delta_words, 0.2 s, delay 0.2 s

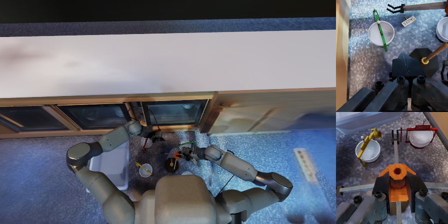R 76 1173 311, -69 71 16, 23 0 97, 18. L -21 1165 416, 65 76 -2, -3 0 -100, 0. Camera 1508, 1 87 50, 100 -1 0

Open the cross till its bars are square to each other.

R left 25 near 5 tipaway 0 close 18 L right 0 tipaway 0
